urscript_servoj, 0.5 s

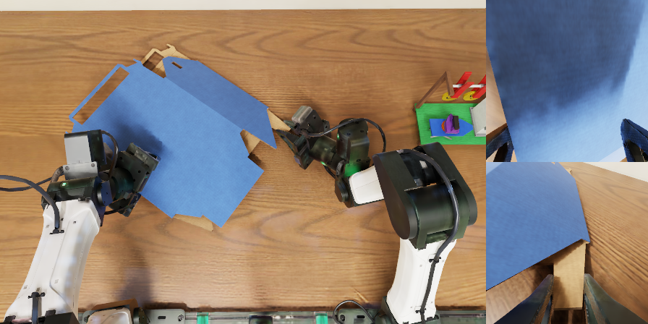R joints 13 124 42 57 -36 -17, 424 -60 24, 59 73 -35, 78 -63 2, 24. L joints 7 76 43 -33 20 -50, 295 234 85, 42 -28 -86, 70 -51 50, 83. Camera 53 36 883, 32 0 -95, 0 -100 0
servoj([0.2221, 2.1611, 0.7374, 0.9954, -0.6237, -0.2946]) # right
rq_move(188) # right
servoj([0.1207, 1.3275, 0.7527, -0.5676, 0.3515, -0.8754]) # left
rq_move(27) # left

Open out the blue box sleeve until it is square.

servoj([0.2192, 2.1771, 0.7470, 0.9867, -0.6485, -0.2948]) # right
rq_move(255) # right
servoj([0.0887, 1.3664, 0.7036, -0.4756, 0.3773, -0.9105]) # left
rq_move(26) # left
